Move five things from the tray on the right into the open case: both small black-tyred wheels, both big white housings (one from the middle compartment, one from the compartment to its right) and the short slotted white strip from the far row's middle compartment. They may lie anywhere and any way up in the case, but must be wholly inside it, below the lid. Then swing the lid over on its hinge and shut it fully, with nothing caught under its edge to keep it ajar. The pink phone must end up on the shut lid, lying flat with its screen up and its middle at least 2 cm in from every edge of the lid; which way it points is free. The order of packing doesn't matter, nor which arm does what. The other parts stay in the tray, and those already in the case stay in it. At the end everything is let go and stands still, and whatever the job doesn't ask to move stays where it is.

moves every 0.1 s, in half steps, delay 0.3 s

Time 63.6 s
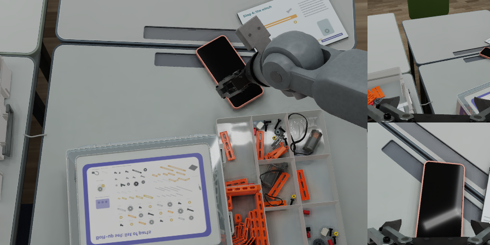C570 R527790380480593531581498559096e610683308 L409725299527557577594501466101e418688155

R504506511495506497500e468478514
R502506511494506499500e464470515
R505500515497506497500
R508500512
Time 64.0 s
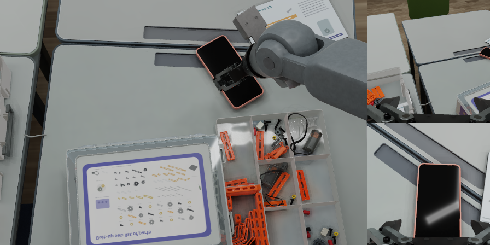C570 R527791383482594528584500555096e604679311 L409725299527557577594501466101e418688155

R503502503
hold
hold
hold
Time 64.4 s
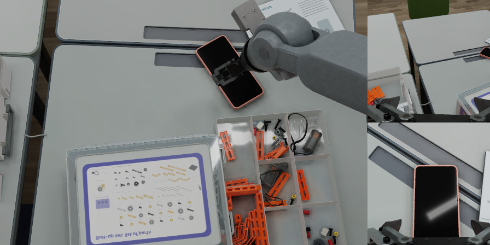C570 R527791385484595526585500552096e600676313 L409725299527557577594501466101e418688155

hold
R499520504
R494536509
R494546511
R495546513e459506510
R497538512e461498510
R501528513
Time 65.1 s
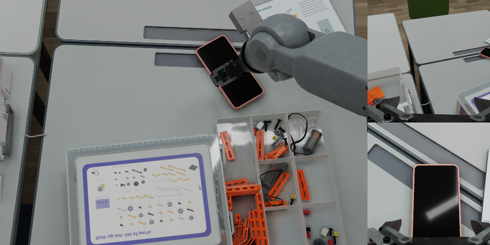C570 R527795386484595526585500552096e597678314 L409725299527557577594501466101e418688155

R501516513
R499514506
R499506504500500500460e487492503
R500502502500500500460e489488504
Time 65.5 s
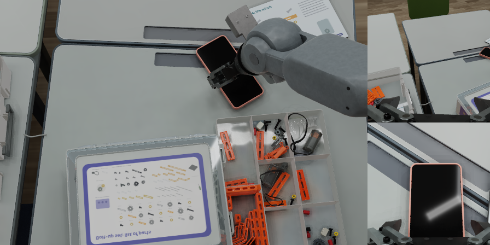C570 R526802388484595526585500552096e591679315 L409725299527557577594501466101e418688155

R502498502502500500460
R499498504502500500460
R500498502502500500460
R500498502500500500460
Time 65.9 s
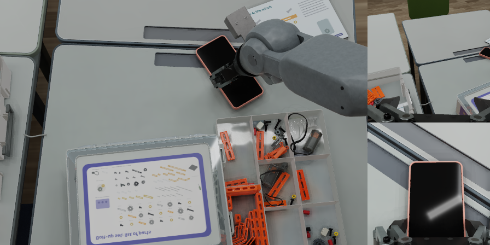C570 R526804388484595526585500552078e589679316 L409725299527557577594501466101e418688155

R503480497
R506464493
R509440488
R506426481
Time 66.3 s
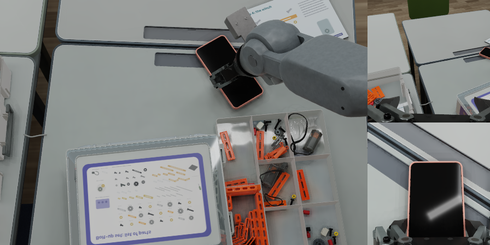C570 R526803388484595526585500552079e590678315 L409725299527557577594501466101e418688155

R501450488e515452495
R495480495e498474500
R498500498
R498500500
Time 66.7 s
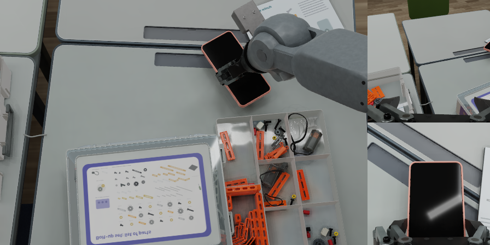C570 R528793385484595526586500551079e595671314 L409725299527557577594501466101e418688155

R496498501
hold
hold
hold
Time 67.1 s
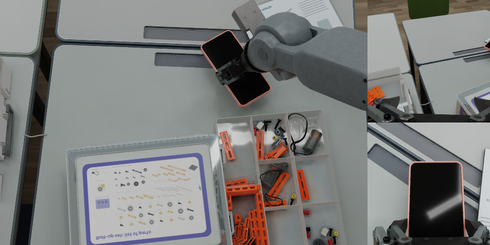C570 R528792385484595526585500552079e595668314 L409725299527557577594501466101e418688155

hold
R487476475
R476454452
R462438430
R458436419e509436488
R458454419e500444490
R467470427
R473482429
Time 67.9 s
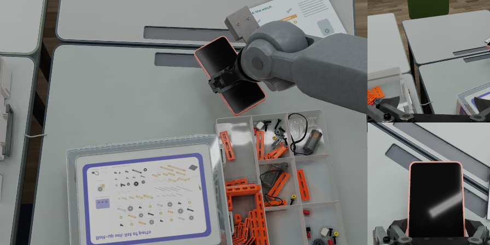C570 R523783375484595526586500551079e597662313 L409725299527557577594501466101e418688155

R483488457
R478492458
R477496446
R465496427
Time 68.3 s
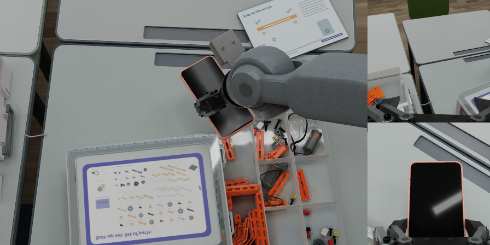C570 R516777362484595526586500552079e597654312 L409725299527557577594501466101e418688155

R477498454
R479500456
R477500448
R465500427
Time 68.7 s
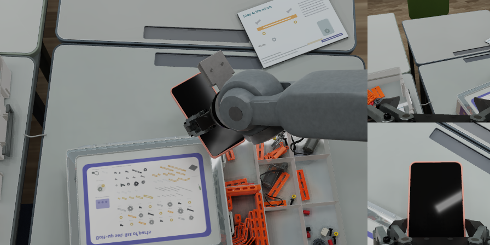C570 R511776351484595526586500552079e596653312 L409725299527557577594501466101e418688155

R477500454e507530506
R479500455e513542507
R475502443
R464502423
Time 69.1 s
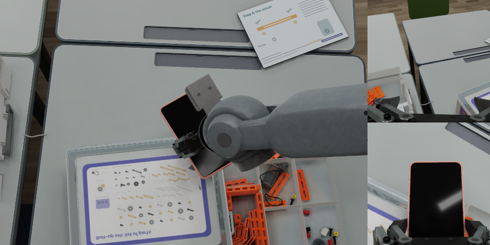C570 R507775342484595526586500552079e593653312 L409725299527557577594501466101e418688155

R478502452e499532506
R479504455e503546507
R477504448
R469502436
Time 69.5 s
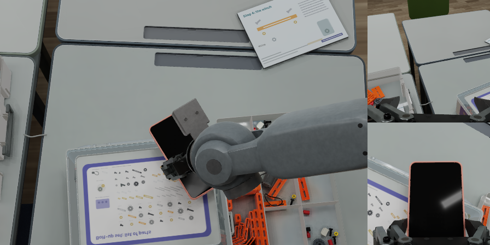C570 R502775331484595526586500552079e592658314 L409725299527557577594501466101e418688155

R480502453e492540507
R487512466e501554504
R489522473
R491522477
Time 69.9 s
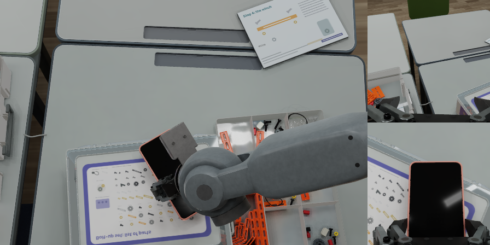C570 R497775322484595527586500552079e590665315 L409725299527557577594501466101e418688155

R493518484
R497516487e504542499
R498514489e509544498
R498512491
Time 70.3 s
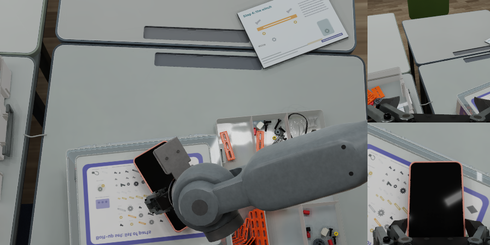C570 R495778318484595526585501552079e589672316 L409725299527557577594501466101e418688155

R500512498
R502512502
R502510498e507524497
R502508498e509528496
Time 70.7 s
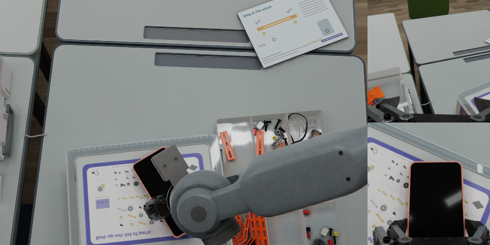C570 R494781316484595526585500552079e589678316 L409725299527557577594501466101e418688155

R500508498
R500506500500500500518
R502502500500500500518
R500502500500500500516
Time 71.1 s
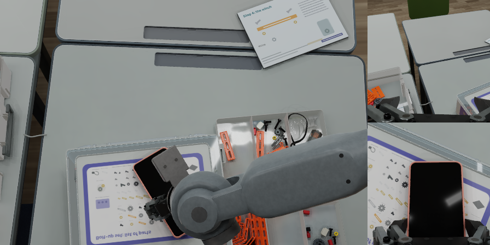C570 R494783316484595526585500552079e590681315 L409725299527557577594501466101e418688155

R502502498500500500506
hold
hold
hold
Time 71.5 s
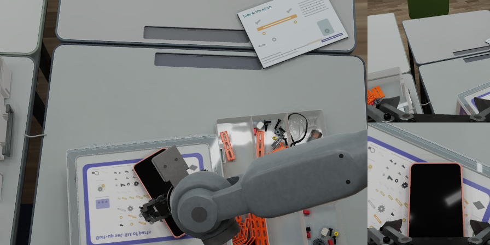C570 R494783316484595526585500552095e591681315 L409725299527557577594501466101e418688155

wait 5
R508472492500500500505
R518442485500500500505
R530418484
R545414483
R553414481e568460478
R555416481e571460473
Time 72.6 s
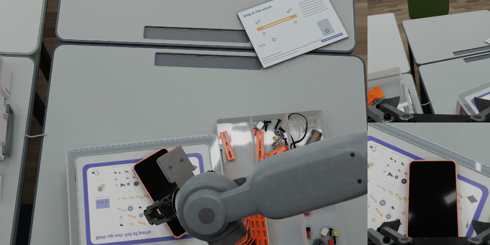C570 R498776314484595526586500551099e594678314 L409725299527557577594501466101e418688155

R531450488
R507480497
hold
hold
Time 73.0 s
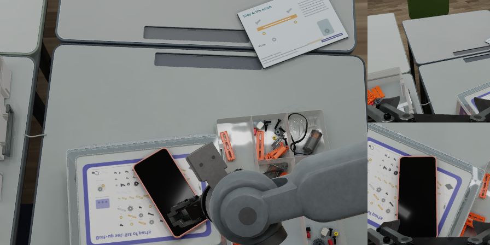C570 R508761311484595526586500551100e606670311 L409725299527557577594501466101e418688155

hold
hold
hold
hold
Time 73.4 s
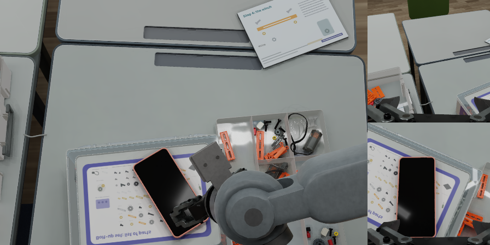C570 R508759311484595526586500552100e607669310 L409725299527557577594501466101e418688155

hold
hold
hold
hold
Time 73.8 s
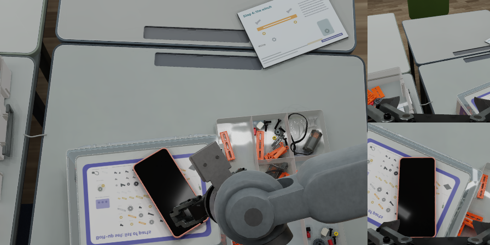C570 R508759311484595526586500552100e607669310 L409725299527557577594501466101e418688155

hold
hold
hold
hold
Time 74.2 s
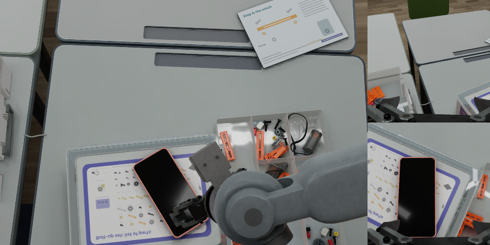C570 R508759310484595526586500552100e607669310 L409725299527557577594501466101e418688155

done
